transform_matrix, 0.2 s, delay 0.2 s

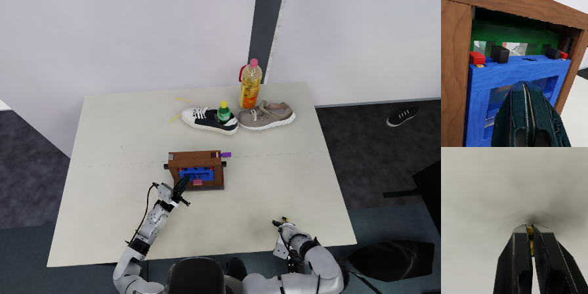R 212 -302 16, 28 -15 -95, 41 91 -2, 4. L 380 60 160, 78 -61 15, -63 -76 17, 0. Camera 36 -40 1035, 47 -3 -88, -5 -100 1
right matrix: -0.870 0.407 0.279 0.212 0.380 0.913 -0.147 -0.302 -0.314 -0.022 -0.949 0.016; gripper: 0.004
left matrix: -0.006 -0.629 0.777 0.380 0.225 -0.758 -0.612 0.060 0.974 0.172 0.146 0.160; gripper: 0.000

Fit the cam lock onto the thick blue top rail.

right matrix: -0.868 0.411 0.279 0.212 0.384 0.911 -0.148 -0.303 -0.315 -0.021 -0.949 0.050; gripper: 0.000
left matrix: -0.005 -0.629 0.777 0.380 0.225 -0.758 -0.612 0.060 0.974 0.172 0.146 0.160
